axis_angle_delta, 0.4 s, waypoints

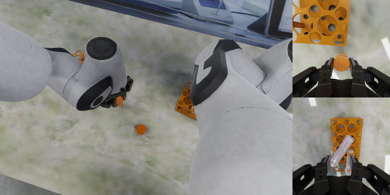R 523 -188 170, 14 15 -98, -98 17 -12, 40. L 451 142 44, 1 -1 -100, 87 -49 1, 32. Camera 172 -50 872, 36 12 -93, 31 -95 0

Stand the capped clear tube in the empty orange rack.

right position: 1.3 2.1 0.4; rotation: -0.25 0.06 0.97 32.8; gripper: 4.0
left position: 0.0 0.0 0.0; gripper: 0.0
